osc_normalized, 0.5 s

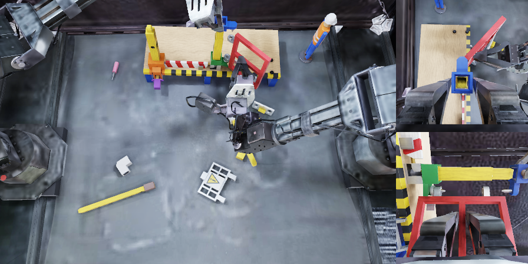R 217 -100 148, 100 -1 1, -1 -1 100, 9. L 259 -44 248, -5 -51 -86, -100 5 3, 27. Camera -177 20 787, 31 -1 -95, -3 -100 0

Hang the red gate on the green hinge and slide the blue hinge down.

[0.000, 0.000, 0.000, 0.000, 0.000, 0.000, 1.00, -0.003, 0.003, -0.022, 0.000, 0.000, 0.000, 1.00]
